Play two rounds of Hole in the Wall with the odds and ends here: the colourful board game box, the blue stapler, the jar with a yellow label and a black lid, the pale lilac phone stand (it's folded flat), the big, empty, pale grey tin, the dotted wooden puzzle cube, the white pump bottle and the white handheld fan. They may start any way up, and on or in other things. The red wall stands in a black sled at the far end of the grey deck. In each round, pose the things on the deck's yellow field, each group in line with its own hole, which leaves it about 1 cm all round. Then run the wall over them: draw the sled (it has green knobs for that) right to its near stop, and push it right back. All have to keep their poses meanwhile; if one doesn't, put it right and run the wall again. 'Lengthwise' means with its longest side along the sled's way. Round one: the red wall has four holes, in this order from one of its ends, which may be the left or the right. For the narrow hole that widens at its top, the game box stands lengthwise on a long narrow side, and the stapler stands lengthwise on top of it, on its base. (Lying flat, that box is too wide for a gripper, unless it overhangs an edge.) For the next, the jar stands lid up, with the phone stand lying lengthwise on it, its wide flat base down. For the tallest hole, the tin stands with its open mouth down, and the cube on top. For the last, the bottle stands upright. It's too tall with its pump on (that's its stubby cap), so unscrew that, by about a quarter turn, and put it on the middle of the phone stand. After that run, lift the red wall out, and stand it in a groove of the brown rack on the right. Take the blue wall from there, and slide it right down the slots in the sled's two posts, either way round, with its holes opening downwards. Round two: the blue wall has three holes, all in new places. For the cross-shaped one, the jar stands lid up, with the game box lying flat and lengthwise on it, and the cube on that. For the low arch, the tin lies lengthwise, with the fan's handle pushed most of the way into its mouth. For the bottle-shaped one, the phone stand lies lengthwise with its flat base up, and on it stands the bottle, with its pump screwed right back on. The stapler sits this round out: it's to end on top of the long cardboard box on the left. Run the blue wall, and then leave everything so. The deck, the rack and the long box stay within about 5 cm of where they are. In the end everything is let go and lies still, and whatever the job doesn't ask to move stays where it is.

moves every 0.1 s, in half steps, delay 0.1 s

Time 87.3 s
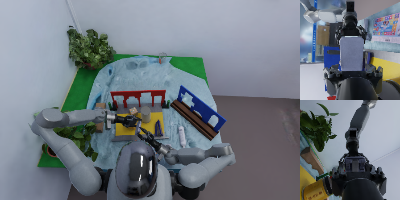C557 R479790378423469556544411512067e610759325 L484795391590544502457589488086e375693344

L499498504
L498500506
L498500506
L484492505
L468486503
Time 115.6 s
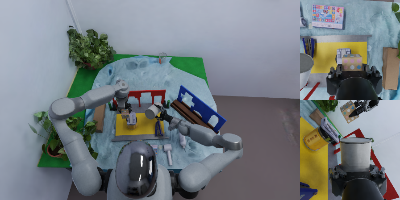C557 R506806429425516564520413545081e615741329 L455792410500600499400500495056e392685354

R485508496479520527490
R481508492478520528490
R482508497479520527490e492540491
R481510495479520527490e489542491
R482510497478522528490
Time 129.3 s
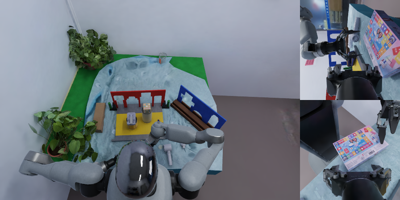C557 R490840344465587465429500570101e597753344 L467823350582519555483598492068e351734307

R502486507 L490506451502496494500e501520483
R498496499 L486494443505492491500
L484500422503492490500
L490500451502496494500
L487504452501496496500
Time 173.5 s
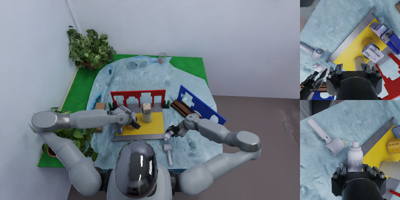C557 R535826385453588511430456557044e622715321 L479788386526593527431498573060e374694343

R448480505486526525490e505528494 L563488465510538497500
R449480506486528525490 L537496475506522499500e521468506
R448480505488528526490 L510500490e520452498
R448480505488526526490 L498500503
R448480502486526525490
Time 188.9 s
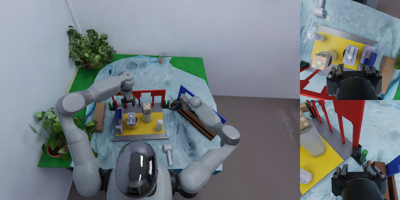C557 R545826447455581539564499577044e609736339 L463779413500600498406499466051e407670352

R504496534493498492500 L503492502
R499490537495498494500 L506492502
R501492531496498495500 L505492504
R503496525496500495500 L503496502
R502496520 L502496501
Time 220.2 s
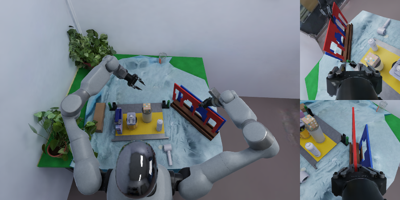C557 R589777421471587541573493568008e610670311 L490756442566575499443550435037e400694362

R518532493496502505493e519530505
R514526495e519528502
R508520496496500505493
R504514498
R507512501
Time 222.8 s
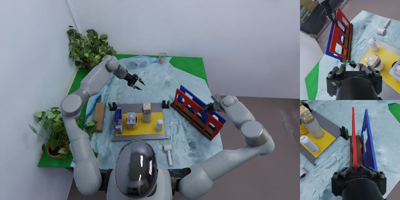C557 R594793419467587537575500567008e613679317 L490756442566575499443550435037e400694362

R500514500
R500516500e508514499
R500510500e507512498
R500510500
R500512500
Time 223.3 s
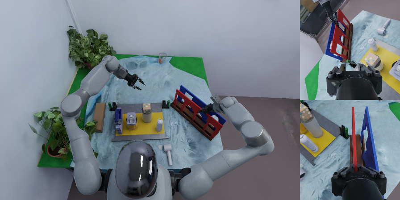C557 R594795419467587537575500567008e614681318 L490756442566575499443550435037e400694362

R500514500
R500508500
R500504500
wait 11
R501502498500500500523
R501502498500500500523
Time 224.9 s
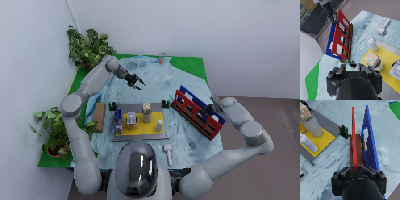C557 R594797420467587537575500567008e614682318 L490756442566575499443550435037e400694362

R501502498500500500519
R500500500500500500505
hold
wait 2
R505486494
R510472487
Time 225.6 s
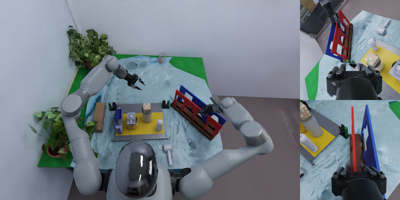C557 R594797419467587537575500566029e615682317 L490756442566575499443550435037e400694362

R520444478
R529424469
R535406487502500501514e513484444
R535402504503500500514e507490462
R542438537503500500510
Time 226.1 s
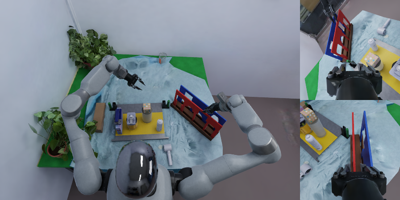C557 R600782414467587536574501567036e616678309 L490756442566575499443549435037e400694362

R546480556
R543508549
R526532535
R508554532e503536535
R501560521e505538529
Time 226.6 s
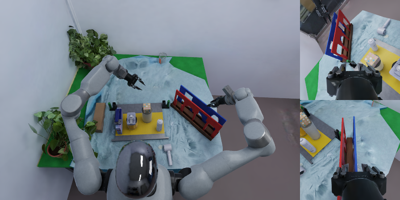C557 R608780424467587537574500567042e614681317 L490756442566575499443549435037e400694362

R490558523
R482558527
R481546518
R485534513
R487530517
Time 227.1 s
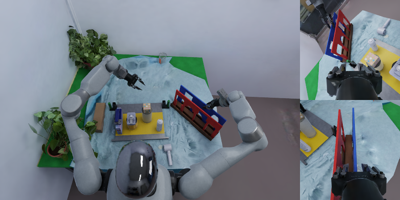C557 R605794429467587537574500567042e614688324 L490756442566575499443549435037e400694362

R489522511501500498460
R496508505501500498460e504508501
R498498503500498500468
R497498500500500500488
R500498500500500500493
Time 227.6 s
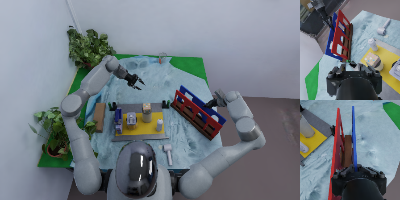C557 R604797431468587537574499567008e614690326 L490756442566575499443549435037e400694362

R498498499500500500493
R500498500500500500493
R500492500
R500486500
R500468500
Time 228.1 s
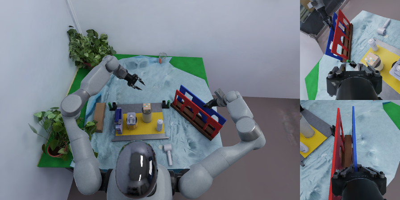C557 R604797431468587537575499567008e614690326 L490756442566575499443549435037e400694362

R500456500
R500448503
R499446502
R499466502e505496486
R499484502e506504492
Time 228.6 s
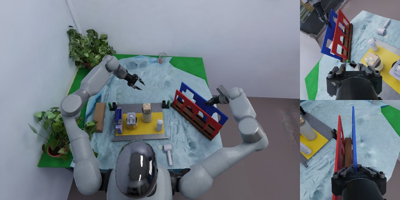C557 R604787431468587537575499567008e614686323 L490756442566575499443549435037e400694362

R497496500
hold
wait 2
R494470501501498498493
R492444501504498495493
R488424506506500495493
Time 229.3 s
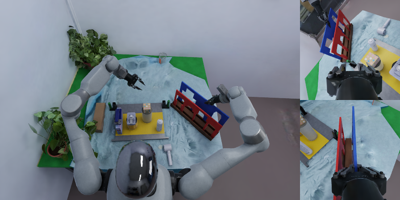C557 R604783431468587537574498567008e614685322 L490756442566575499443549435037e400694362

R485422503506498495493
R485422503508498493493e502476468
R489448501505498496493e502486478
R482448504506498499493
R480442500504498495493
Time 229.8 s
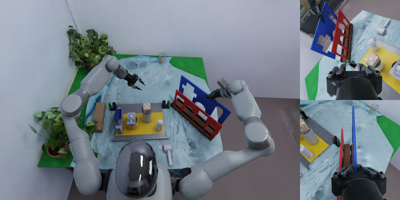C557 R601768432472587541574492567008e614679316 L490756442566575499443549435037e400694362

R475424503506498495493
R480448502505498496493
R479452501504498495493
R472444501504498495493
R464426505506496495493
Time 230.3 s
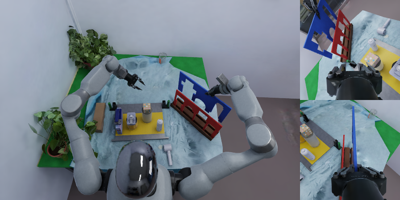C557 R597754431474586543573488567008e613674312 L490756442566575499443549435037e400694362

R476450502505498496493e477464490
R470454502505498496493e473460492
R469450501505498494493
R455436503505498494493
R469456504504498495493
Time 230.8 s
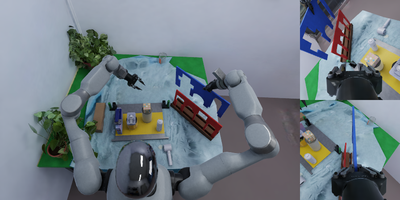C557 R590742432476585546571483568008e608666309 L490756442566575499443549435037e400694362

R462462503506498495493
R455460503506500495493e459456491
R438448502506496495493e445444493
R466464501503498492493
R463476502502500494493
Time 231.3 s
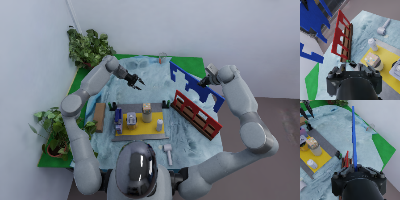C557 R577730433479584550570477568008e599657307 L490756442566575499443549435037e400694362

R448478502504500495493
R425468502506496495493e448458495
R452478500504496495493e445458496
R459492501503498492493
R448500502505500494493
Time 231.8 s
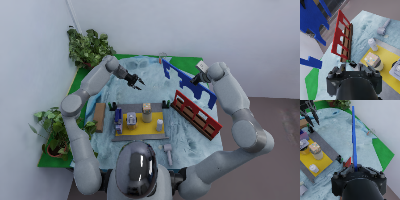C557 R565725434481583553568472568008e590649307 L490756442566575499443549435037e400694362

R423498501505498494493e449470501
R447496500504498495493e446468498
R457510500505498494493
R452522503505500494493
R427530499505496494493e450480512
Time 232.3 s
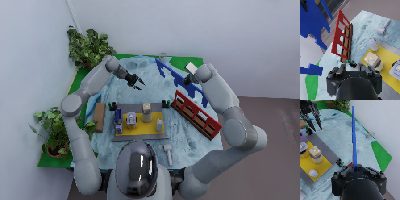C557 R552726435485581556567467566008e581644307 L490756442566575499443549435037e400694362

R453520499502496497493e449480506
R464530497502498494493
R462538503505500494493
R440552499505496494493
R461536498
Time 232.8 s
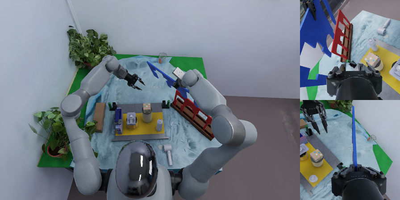C557 R540732435487579559565462566008e573642310 L490756442566575499443549435037e400694362

R468540496501498496493
R468550503505500494493
R455570496504498495493
R471548495e506514528
R480546497501498496493e515518529 L516500499
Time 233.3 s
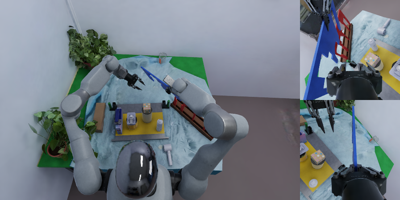C557 R530745435489578562562457565008e568643317 L490756442566575499443549435037e400694362

R478554503505498496493 L528500499
R472570496504496495493 L534500499
R481552495 L523500500
R487542497502498497493e518524529 L524500501
R492536501e525526530 L527500501
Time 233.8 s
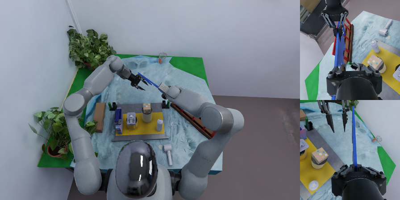C557 R526757436491576564560453565008e569647324 L496756441566575498442549435037e404694363

R491540495501500498493 L528500499
R493530499 L523500500
R493522499e511516519 L517500501
R494520498e516518515 L513500503
R496516499501498498493 L510500503
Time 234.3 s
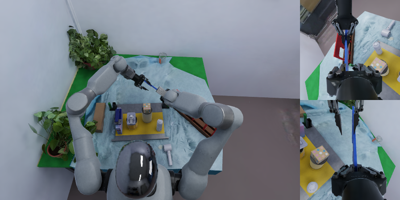C557 R524765436492575565559451564008e571651330 L502756441566575498442549435037e407694364

R497512500 L510500503
R497512500 L510498500
R497512500 L510498500
R497512500e511512511 L510498500
R497506500e512510507 L507498501
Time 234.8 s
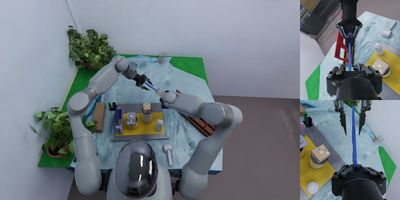C557 R524768436492575565558450564008e572653332 L504756441566575498442549435037e408694365

hold
hold
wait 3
L515524504
L528544506498502499500
L523542500
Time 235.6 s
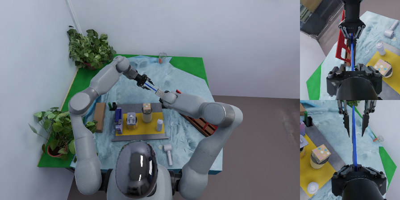C557 R523769436492575566558450564008e574654333 L507758442567574499443550435037e410695365

L519530502
L518522503
L522526497
L515522497
L511518499
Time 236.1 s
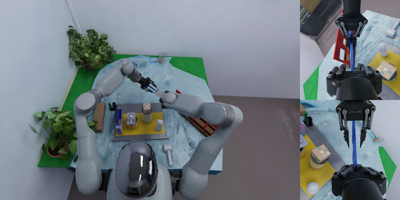C557 R523769436492575566558450564008e574654333 L512765442567574497443550435037e414698368

L508516499
L508514499
L510512500e504516505
L510514500e504518505
L510510497
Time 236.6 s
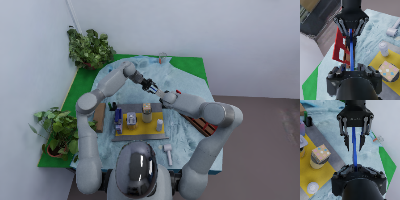C557 R523769436492575566558450564008e574654333 L514768442567575498442549435037e415700368

L506506499500500500463
L503502500500500500463
L501502498500500500474
L498500499499500502493
L500500500499500502493
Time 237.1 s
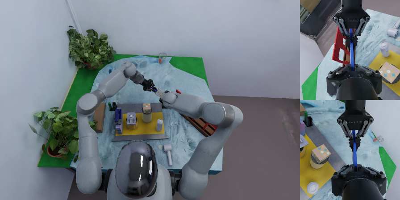C557 R523769436492575566558450564008e574654333 L516769442567574497443549435008e416702369

L500500500500500500493
hold
hold
hold
hold
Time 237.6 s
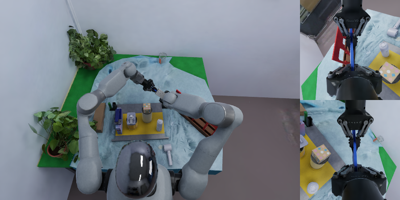C557 R523769436492575566558450564008e574654333 L516769442567574497443549435008e416702369

R500500500501500498521
R500500500501500498521
R500502500500500500517
R498504499499500502505
R500504497
hold
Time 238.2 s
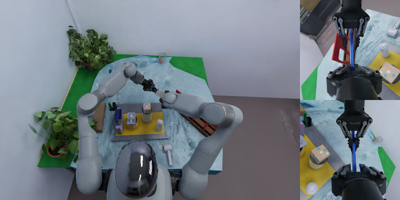C557 R523768436492575566558449564027e574654332 L516769442567574497443549434008e416702369

hold
R500494490
R501486483
R504466468
R506452454
R506444449
R504444450
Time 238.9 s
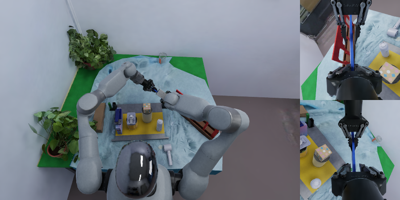C557 R524762431492575566558450564027e576651326 L516769442567574497443549434008e416702369

R501462466
R500496464502500507540e506488469 L485502506496492502493
R503526454502502514540e523500477 L470504512489484504493
R510554452499504517540 L458504515486480505493
R505568461498504519521 L458504518486478505493
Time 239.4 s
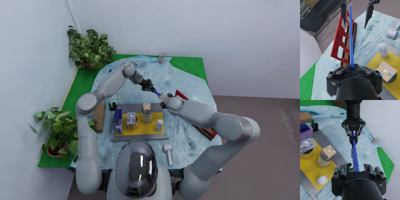C557 R525757420488573568562452562062e581648316 L512770443566576498447545428008e415702369

R503578464497504520510 L455504519488478506493
R503578464498502522500e559554528 L458504518488480506493
R505578464500504520500e564562529 L458502518486480505493e488510499
R504580462497504520500 L457504520486478505493e490510500
R499578462497504520500 L458506518486478505493
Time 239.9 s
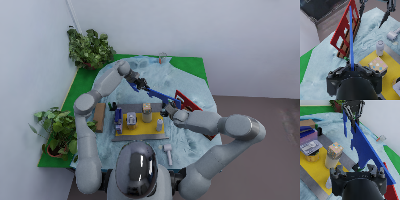C557 R526774413477568569571464560077e594659321 L501772447562579501459533415008e412702368

R505578464500504520500 L458506515486478505493
R504578462497504520500e549572525 L457506517486478505493
R507580462497504520500e550578521 L455506519486478505493
R504576465498504522500 L458506518486478505493
R504580462497504520500 L457506517486478505493
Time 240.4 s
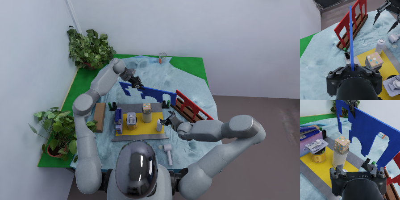C557 R526791406466562571578477558077e605675327 L490773451558581502476520405008e411703368

R504578465498504519500 L457508517488478506493
R507576468498506519500e535586514 L457508517487478507493
R509572469498506519500e532584507 L462506513486482505493
R508548481499504512500 L477504513493488502493
R507540485498502509500 L479504511493488502493
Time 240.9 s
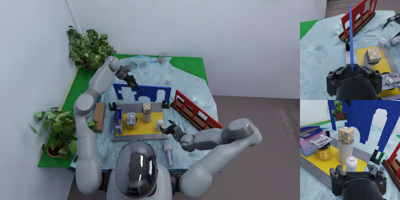C557 R526806399459556572583490555077e612693331 L481774454554584503491509401008e412703368

R501534488500502510500 L481504508493490502493
R504538485498502509500 L481504508493490502493
R503530487499502507500 L485504506495492504493
R502522491501502506500e517538488 L491504505496494502493
R503520492e519536485 L492502504497494500493
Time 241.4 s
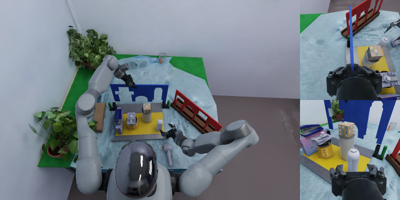C557 R526815395455553572584496554077e614702332 L476775456552586503500503400008e414704369

R504516495499502504500 L492504504497494500493
R501514496 L493502502
R501512496500500503500 L493502502496496502493
R501512496500502503500e513526487 L493502502e513494503
R501512496499502504500e516528482 L495502504
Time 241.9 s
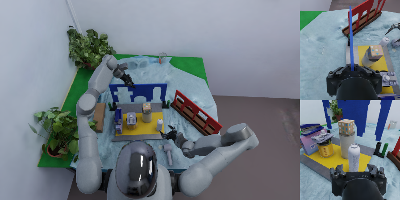C557 R527818394454551573584499554077e616707331 L474775457551586502504501400008e414705369

R502508497 L495500504
L500496503
hold
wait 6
L498506499498498499493
L497512498
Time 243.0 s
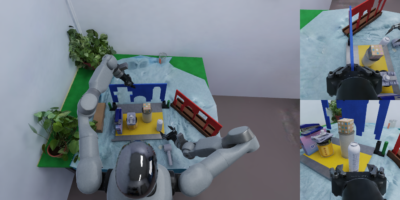C557 R527819393454551573585500553077e618710329 L473775457551586502505500400008e416704369

L495522496500498497493
L495530496
L498532496
L502530497
L501530498
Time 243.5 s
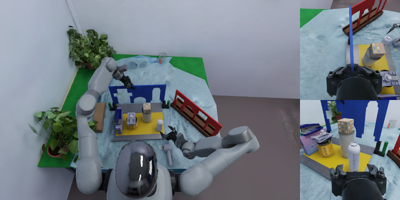C557 R527819393454551573585500553077e618710329 L473780457552586503506500400008e414706369

L501532498
L498532499
L498530499
L498530499
L498532499
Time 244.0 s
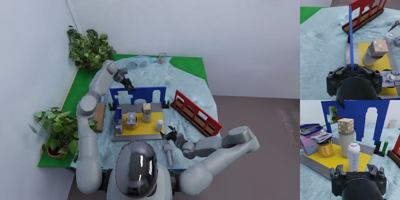C557 R527819393454551573585500553077e618710329 L473786457552586503505500400008e413709370

L498532499
L498528499
L498520499
L497516500
L497516500
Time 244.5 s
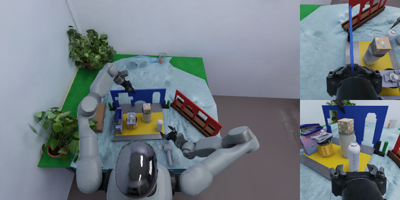C557 R527819393454551573585500553077e618710329 L473793457552586503505500400008e414712370

L500518500
L500520500
L500520500
L498516499
L498508499
